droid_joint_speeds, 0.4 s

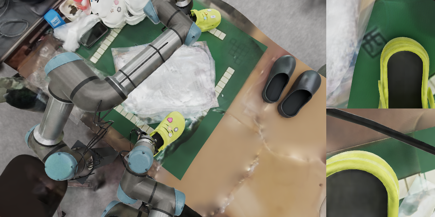R joints 104 -112 138 -130 -85 32, 308 8 158, 22 14 -97, 26 94 20, 8. L joints 80 -43 46 -108 -94 27, 873 190 203, 24 -11 -96, 60 80 6, 87. Camera 325 -60 1138, 13 9 -99, 58 -81 0

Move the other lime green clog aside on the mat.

[0.00, 0.02, -0.03, 0.00, 0.00, 0.00, 1.00, 0.00, 0.00, 0.00, 0.00, 0.00, 0.00, 0.00]
